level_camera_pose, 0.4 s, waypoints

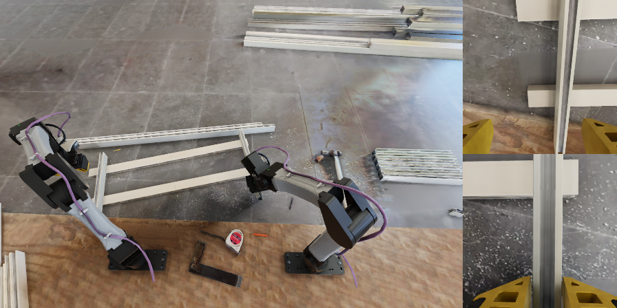R 89 839 438, -6 91 41, 98 -2 20, 18. L -622 768 462, 1 100 0, 98 -1 21, 62. Camera 910, -1 82 57, 100 2 0
R522710359494591541598498520018 L344692365501600500598499521062

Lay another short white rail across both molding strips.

R521716360491591541598499522000 L344692365501600499598499521062
